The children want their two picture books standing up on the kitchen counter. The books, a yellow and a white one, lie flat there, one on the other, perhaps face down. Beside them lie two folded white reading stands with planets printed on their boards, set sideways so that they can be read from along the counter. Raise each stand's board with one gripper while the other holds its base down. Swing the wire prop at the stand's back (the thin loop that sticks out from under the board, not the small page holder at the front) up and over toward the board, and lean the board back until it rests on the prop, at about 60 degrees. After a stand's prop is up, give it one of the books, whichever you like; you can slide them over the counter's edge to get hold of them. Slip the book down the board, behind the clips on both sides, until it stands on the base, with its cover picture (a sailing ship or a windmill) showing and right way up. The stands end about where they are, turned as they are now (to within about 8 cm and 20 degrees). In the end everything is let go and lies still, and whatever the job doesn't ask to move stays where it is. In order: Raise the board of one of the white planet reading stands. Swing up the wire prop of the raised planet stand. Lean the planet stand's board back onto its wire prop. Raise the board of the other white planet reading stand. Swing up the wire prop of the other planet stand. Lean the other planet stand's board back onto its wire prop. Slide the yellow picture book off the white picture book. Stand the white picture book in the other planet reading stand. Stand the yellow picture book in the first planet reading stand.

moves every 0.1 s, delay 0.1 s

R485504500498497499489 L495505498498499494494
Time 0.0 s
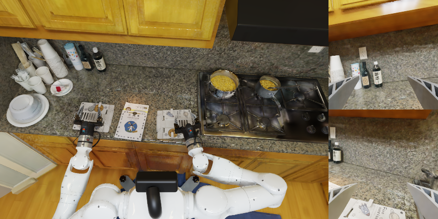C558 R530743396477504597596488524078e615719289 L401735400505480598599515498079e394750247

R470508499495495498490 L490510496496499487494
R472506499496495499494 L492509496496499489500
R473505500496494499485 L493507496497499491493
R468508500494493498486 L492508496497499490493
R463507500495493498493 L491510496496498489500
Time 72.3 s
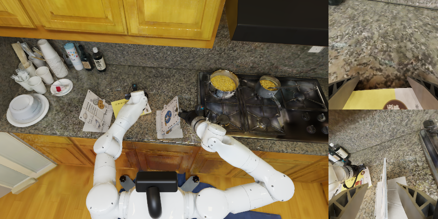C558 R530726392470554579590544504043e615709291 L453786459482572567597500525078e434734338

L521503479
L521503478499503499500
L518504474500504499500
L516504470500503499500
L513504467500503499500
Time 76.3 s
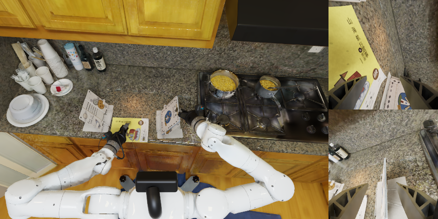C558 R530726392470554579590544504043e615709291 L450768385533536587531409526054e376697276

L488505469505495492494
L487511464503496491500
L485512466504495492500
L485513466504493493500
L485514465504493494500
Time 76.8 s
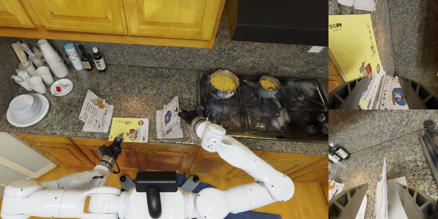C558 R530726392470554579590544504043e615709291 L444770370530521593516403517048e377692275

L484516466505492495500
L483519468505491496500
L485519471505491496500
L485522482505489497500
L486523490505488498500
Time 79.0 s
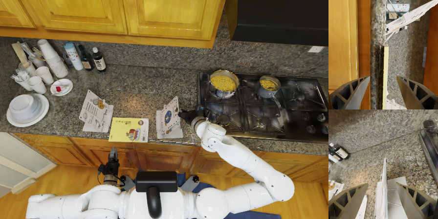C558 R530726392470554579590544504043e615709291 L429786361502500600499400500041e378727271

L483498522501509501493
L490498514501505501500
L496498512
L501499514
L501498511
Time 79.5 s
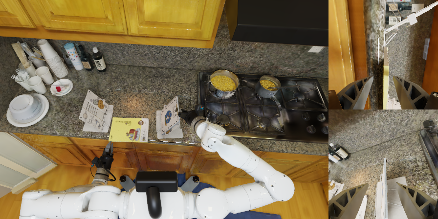C558 R530726392470554579590544504043e615709291 L424787369512500599500400500033e376720273

L500498505500500500468
L500499501500500500468
L500498501500500500483
L500501500500500500494
L500501500500500500494
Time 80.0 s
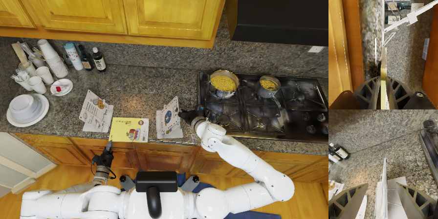C558 R530726392470554579590544504043e615709291 L424786372512499599500400499007e376720273

L500501500500500500494
L500501495
L500501491
L500501489
L500501493
L500501493
L500501492
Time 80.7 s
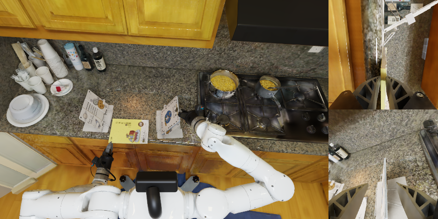C558 R530726392470554579590544504043e615709291 L424786369512499599500400499007e376719273

L500501491
L500501491
L500501493
L500501496
hold
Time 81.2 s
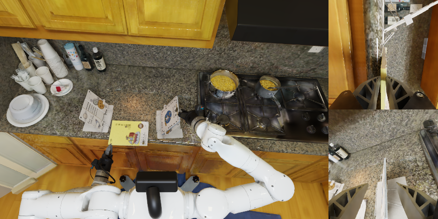C558 R530726392470554579590544504043e615709291 L424786366512499599500400499007e376719273

L500501499499500500520
L500501499499500500520
L500500499500500500514
hold
hold
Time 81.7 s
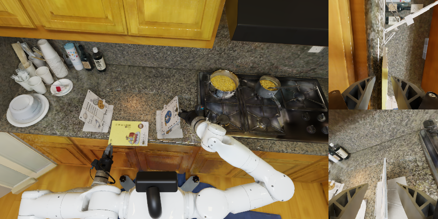C558 R530726392470554579590544504043e615709291 L424786365512500599500400500026e376718273

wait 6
L501500506
L502500511
L502498514
L502498514
L501498509501500500474
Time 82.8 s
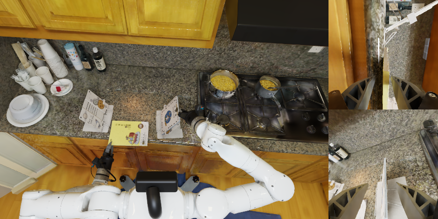C558 R530726392470554579590544504043e615709291 L425787369512500599500400500026e376719273

L500498504501500500475
L500499501500500500488
L500501501499500500493
L500501501499500500494
L500501500500500500494
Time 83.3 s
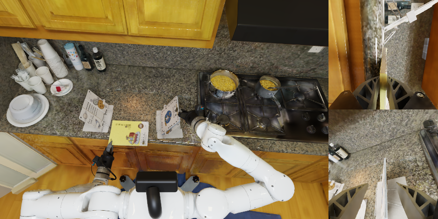C558 R530726392470554579590544504043e615709291 L425786370512499599500400499008e376719273

L499487499
L499473499
L496464508502503507494
L493463518505505512494
L486465523506505516494
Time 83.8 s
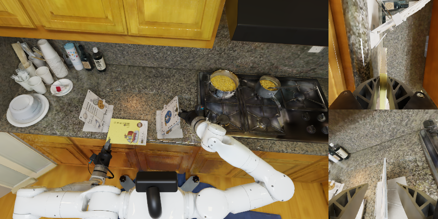C558 R530726392470554579590544504043e615709291 L422778372514501599507400500008e375709275

L484466523505505517494
L480465523504503517494
L479463522504502517494
L478461520504502518494
L477459520503502518494
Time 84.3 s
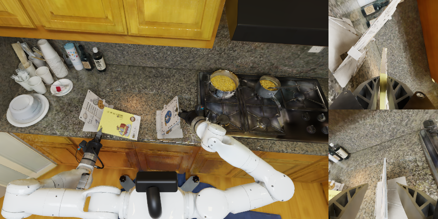C558 R530726392470554579590544504043e615709291 L411763382519502598537407495007e377690276

L475457519503501518494
L474456517503500518494e513470485
L473456515503500518494e513474480
L470455514503499517494
L469455514503498518494
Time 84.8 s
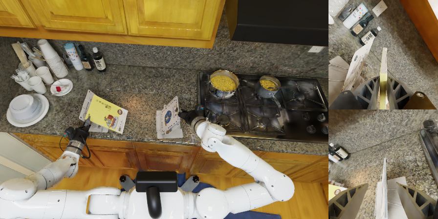C558 R530726392470554579590544504043e615709291 L397743390517506598565424494007e384673271

L471454514503499518494
L472455514502499518494e514482488
L471454513502499518494e513485489
L474456512503499516494
L477460511502499516494
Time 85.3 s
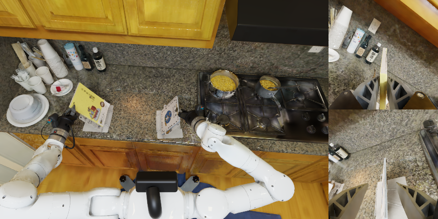C558 R530726392470554579590544504043e615709291 L381723397512509599585448495007e392662267

L489478506501500509494
L498490503501501503494
L503498501
L502497501
L502497501
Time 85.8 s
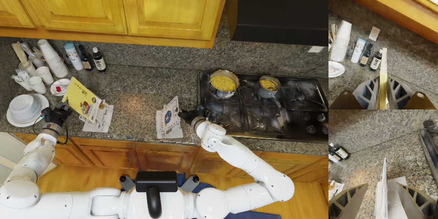C558 R530726392470554579590544504043e615709291 L376716399510510599591458495007e395658267

L502497501
L502498501
hold
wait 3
L495509500501499499494
L490519500
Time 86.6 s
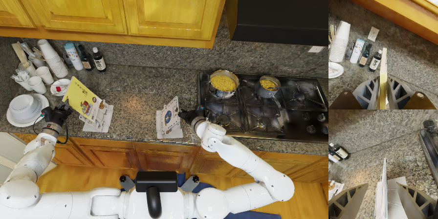C558 R530726392470554579590544504043e615709291 L376716399511509599591458494008e395659268

L494525499
L501522499
L508524499
L511526498
L508519498
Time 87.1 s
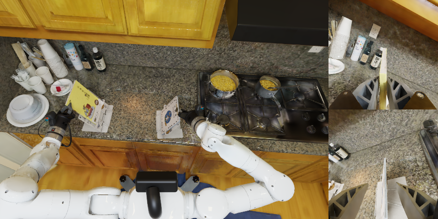C558 R530726392470554579590544504043e615709291 L377726399510508599590458494008e390664271

L506514499e494508502
L506513499e494509502
L506513499
L505511499
L505510499
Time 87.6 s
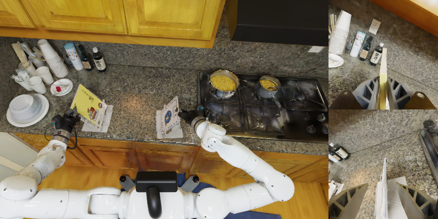C558 R530726392470554579590544504043e615709291 L381733399510508599590458494008e388667272

L503505500
L502505500
L503506499
L504508499
L504508499
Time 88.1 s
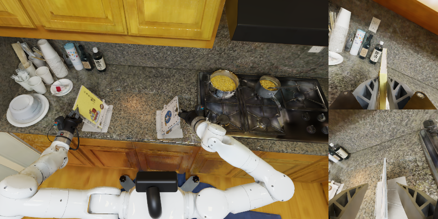C558 R530726392470554579590544504043e615709291 L383736398510508599590458494008e387668273

L502505500
hold
hold
hold
L499500500501500500527
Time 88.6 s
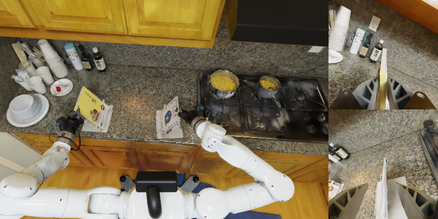C558 R530726392470554579590544504043e615709291 L383737398510509599590457494008e387669274

L499500500501500500527
L500501499500500500519
L501502499
hold
hold
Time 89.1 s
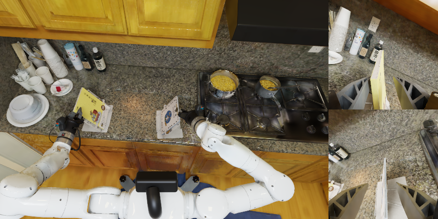C558 R530726392470554579590544504043e615709291 L383737399510508599590458494033e387669274

hold
L497498488
L495495478
L493492474
L494492476
L494493480
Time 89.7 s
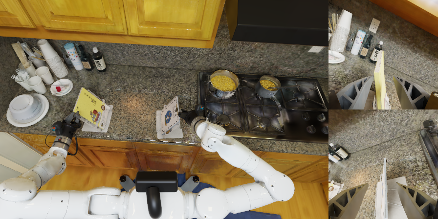C558 R530726392470554579590544504043e615709291 L382734390510507599590458494033e389665270

L496497488
L496497491500499499512
L497495491500500499512
L497495491500500500506
L497496492
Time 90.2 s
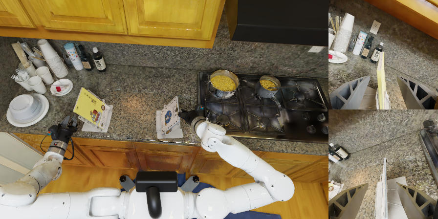C558 R530726392470554579590544504043e615709291 L380732384510508599590457494044e392662266

L498496493
L497496494
L497497494
L497497493
L499498496
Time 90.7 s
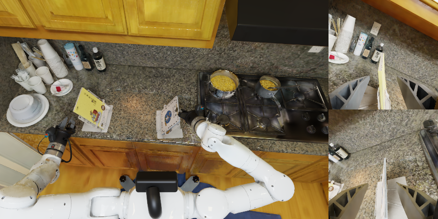C558 R530726392470554579590544504043e615709291 L379730381510507599590458494045e394661264

hold
hold
hold
hold
hold
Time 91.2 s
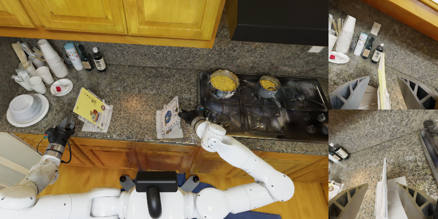C558 R530726392470554579590544504043e615709291 L379730380510508599590457494045e394660263

hold
hold
hold
hold
hold
